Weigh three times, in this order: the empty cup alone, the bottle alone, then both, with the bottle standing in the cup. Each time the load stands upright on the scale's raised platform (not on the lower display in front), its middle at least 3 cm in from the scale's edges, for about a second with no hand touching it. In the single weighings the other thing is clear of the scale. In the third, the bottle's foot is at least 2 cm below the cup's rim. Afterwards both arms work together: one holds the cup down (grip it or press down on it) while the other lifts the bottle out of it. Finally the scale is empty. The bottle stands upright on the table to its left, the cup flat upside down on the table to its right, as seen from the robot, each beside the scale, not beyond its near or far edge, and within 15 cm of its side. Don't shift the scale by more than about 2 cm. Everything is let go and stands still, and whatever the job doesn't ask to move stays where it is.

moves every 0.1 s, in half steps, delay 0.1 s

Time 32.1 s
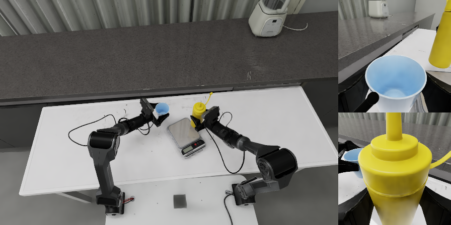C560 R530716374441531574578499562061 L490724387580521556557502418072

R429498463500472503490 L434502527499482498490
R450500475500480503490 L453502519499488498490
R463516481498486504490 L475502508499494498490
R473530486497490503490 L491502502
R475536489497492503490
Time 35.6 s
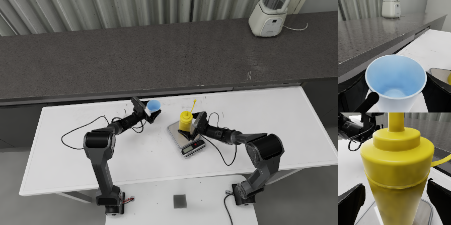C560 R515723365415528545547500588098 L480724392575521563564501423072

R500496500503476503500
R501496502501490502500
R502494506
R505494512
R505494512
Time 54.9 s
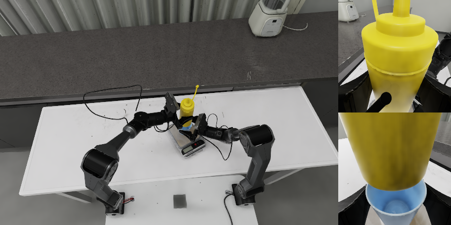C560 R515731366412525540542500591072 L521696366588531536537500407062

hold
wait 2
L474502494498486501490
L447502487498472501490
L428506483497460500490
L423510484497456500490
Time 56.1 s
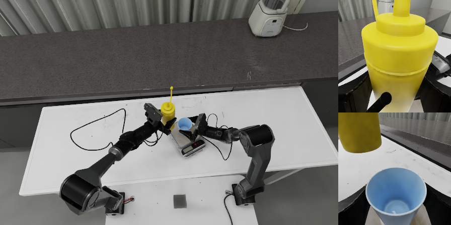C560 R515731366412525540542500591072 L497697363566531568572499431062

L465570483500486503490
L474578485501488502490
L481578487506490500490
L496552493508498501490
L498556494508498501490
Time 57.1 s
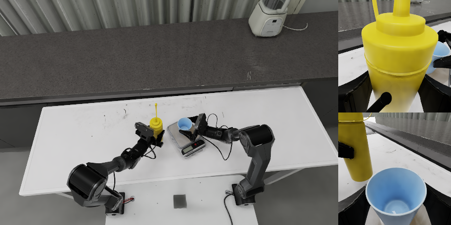C560 R515731366412525540542500591072 L483724359547537580586498450062

L515530496511508501490
L515526493511508501490
L515520493510508499490
L515516493510508499490
L516514491510508499490
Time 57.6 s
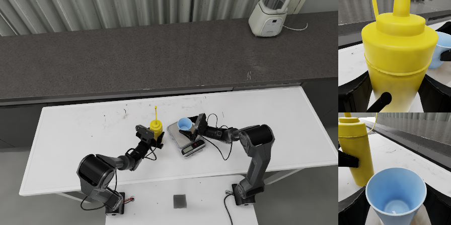C560 R515731366412525540542500591072 L483730359546536581587499451062

L516514491508508501490
L515512490508510501490
L515508490508510501490
L515504490510510499490
L515500490510510499490
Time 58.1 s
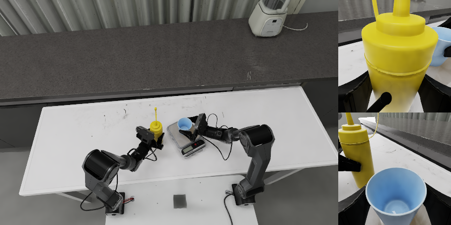C560 R515731366412525540542500591072 L483733359545536581588499452062

L515500490508510501490
L515500490507510502490
L515500490507510502490
L515500490506510500490
L511500491506508500490
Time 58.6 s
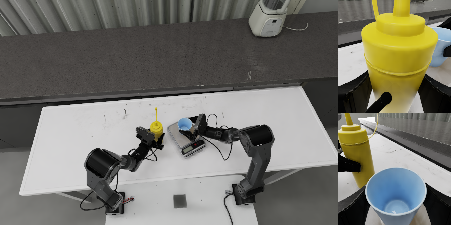C560 R515731366412525540542500591072 L483733359546535582587500451062

L508500494
L505500496
hold
hold
hold
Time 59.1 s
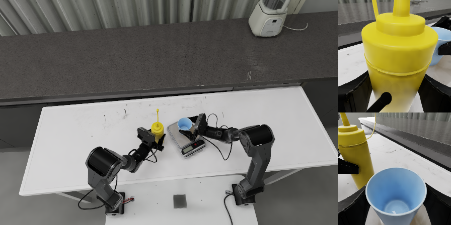C560 R515731366412525540542500591072 L484733358549533581585501448062

hold
L498500501500500500539
L498500501500500500539
L498498501500498500528
L498498501499498498508
hold
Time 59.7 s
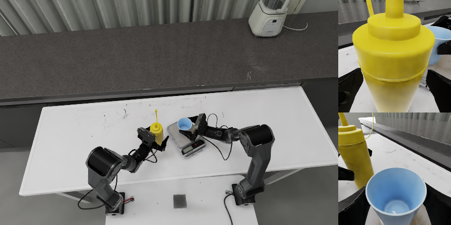C560 R515731366412525540542500591072 L485733358549533581585502447099

hold
hold
R494470502494504505490 L491492489498498501500
R491440505488508510490 L483484477494498502500
R488426508485510513490 L480482473493498504500
R478414508481512524490 L476484463491500505500
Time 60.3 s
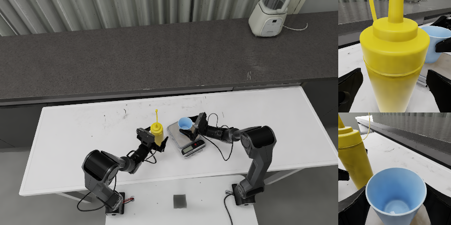C560 R516729367414528543546505589072 L483731356549535580585501448099

R471410509480514532490 L471488454490500506500
R468414509476516536490 L474484460490498501500
R468418512474518540490 L480482470490498495500
R471424512474516540490 L483478477489496491500
R472426510474516540490 L485478479489496491500
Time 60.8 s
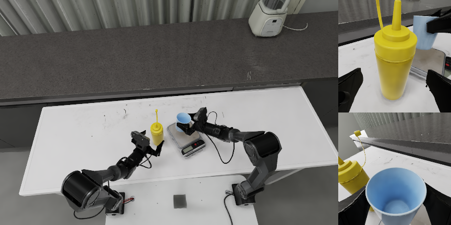C560 R512720369416523549554530579072 L479726348548538579586499448099

R472430510475516542490 L489478491491496487500
R474430509474516543490 L497478503493496482500
R474432509475516545490 L501476510495496478500
R474432506477514543490 L504470515498496479500
R473432505477512543490 L506466519499496477500
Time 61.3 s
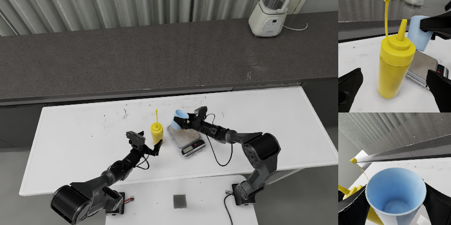C560 R509716371420518557555558559072 L477721347550536579587486452099

R474434504477512543490 L508462522501498476500
R473434502478512545490 L508460522499498474500
R476432502478512545490 L510458521499500474500
R477432501478510545490 L510458521499500474500
R476434499478510545490 L510460521499500474500
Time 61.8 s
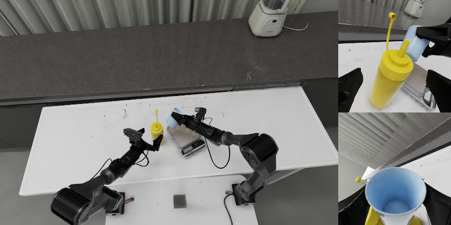C560 R506714372424515563547579539072 L478716349552531579585473455099

R476432497479510547490 L510460521499500474500
R476432497480510548490 L508460519499500474500
R476432497480508548490 L508462519498502476500
R478432495480508548490 L508464519498502476500
R476434494480508548490 L507464518496502474500
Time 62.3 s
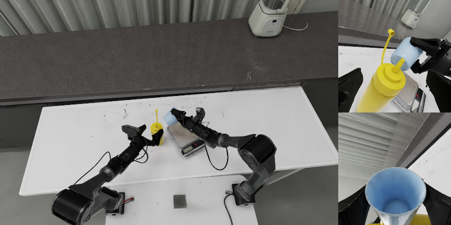C560 R504712373430513570528595511072 L479708352557523579579457456099

R478436493480508548490 L507466518495502475500
R478436493480508548490 L507468518493504477500
R478436493482506547490 L507470518493504477500
R478438490482506547490 L506470516493506477500
R478438490483506545490 L504474515492504478500
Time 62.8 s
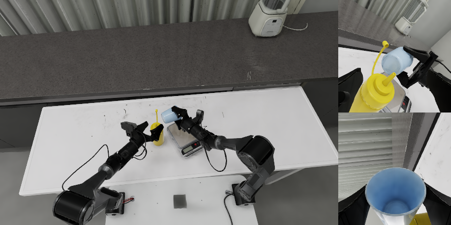C560 R502711374436512576503599487072 L481702354562516577569443456099

R481440490491502536490 L503482513494504484500
R481440490493502535490 L503486513493502485500
R480440488494502536490 L502484514491502484500
R480438488496502535490 L500486516493502485500
R478438487493502538490 L500486516490504485500
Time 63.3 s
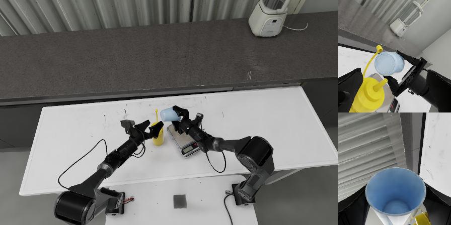C560 R502711373440514579485595472072 L482699355565512575562434457099

R478440487490504540490 L502484514489504483500
R481440487496502535490 L499488514491502487500
R482440489505498525490 L499494514495500491500
R481440490511494517490 L496498514
R481438490514494514490 L494500515
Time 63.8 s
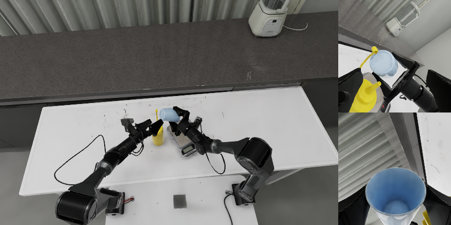C560 R501711372443515581468587462072 L482696355569510572554427458099

R481438490515492511490 L494500515
R481438490515492511490 L494500515
R485446492513494510490 L495498512
R489464493511496507490 L495498510
R493480495507498505490 L497498505
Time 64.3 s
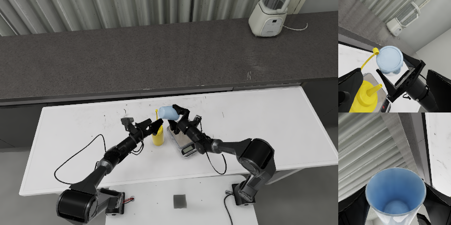C560 R500705372442509581465587465072 L482696356569510572554426459099

R497492497
hold
hold
hold
hold
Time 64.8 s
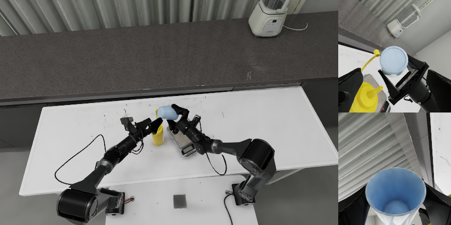C560 R499704371441507580464587466072 L482696357568510573554426460099

R516456500 L517456499
R528410500 L537412497499500498500
R543382492 L549380495
R551378486498500494490 L552372493
R538430489496500493490 L545420509
R519480497494502492490 L535466523
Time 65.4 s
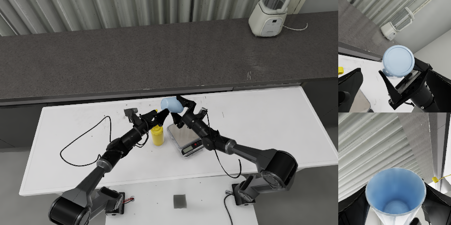C560 R504681369439502580461587468072 L490677358569507572551425459099

R507516505492502491490 L527498529497496505500
R502526509494502492490 L515510524497496505500
R501522507495500494490 L511508519
R501518507493502495490 L511504517
R500518506495500497490 L513502515
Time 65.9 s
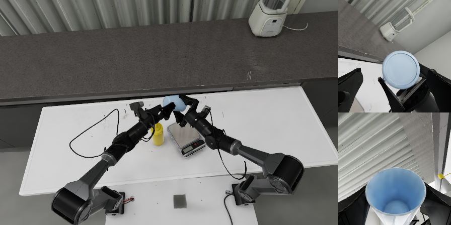C560 R506679368440504580463587468072 L495675362568509573552424461099

R498514504 L513502512
R498510504 L513500512
R497508503 L512500511
R498506501 L512498511
L508498506
